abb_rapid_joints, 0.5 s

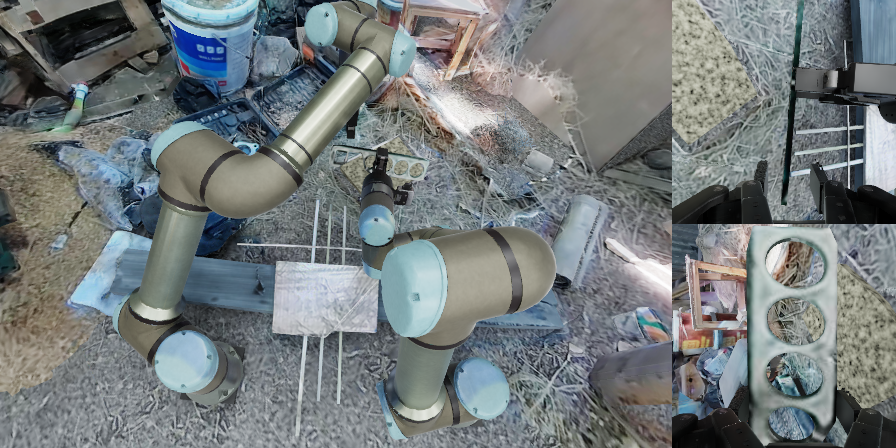R joints 106 -72 133 -213 -107 -77, 552 -80 204, 89 -3 -45, -45 8 -89, 72. L joints 57 -49 38 -59 -104 -122, 597 2 278, -43 -1 -90, -90 -4 43, 37. Camera -93 -7 1045, 47 3 -88, 8 -100 1
T_ROB_R: MoveAbsJ [106.5,-72.2,132.6,-213.1,-106.8,-77.1], vmax, fine, tool0;
T_ROB_R: g_MoveTo 72.1;
T_ROB_L: MoveAbsJ [56.7,-48.8,38.4,-59.2,-103.7,-122.1], vmax, fine, tool0;
T_ROB_L: g_MoveTo 37.3;

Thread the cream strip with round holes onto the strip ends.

T_ROB_R: MoveAbsJ [107.0,-70.4,131.7,-216.1,-103.8,-82.8], vmax, fine, tool0;
T_ROB_R: g_MoveTo 32.5;
